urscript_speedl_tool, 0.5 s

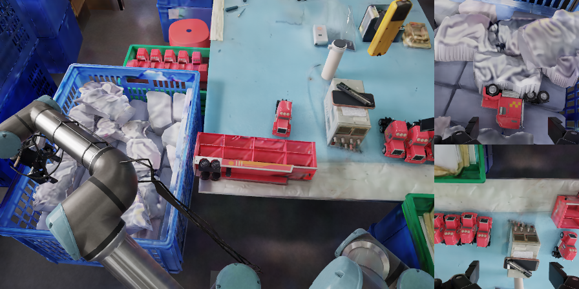R 586 684 514, 2 87 49, -100 0 4, 88. L -575 1022 574, 41 91 0, 13 -5 -99, 88. Camera 1123, 0 83 56, 100 0 0

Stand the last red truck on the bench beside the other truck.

speedl(in_tool([0.000, 0.000, 0.000, 0.00, 0.00, 0.00]), a=5) # right
rq_move(0) # right
speedl(in_tool([-0.027, 0.001, 0.063, 0.00, 0.00, 0.01]), a=5) # left
rq_move(0) # left
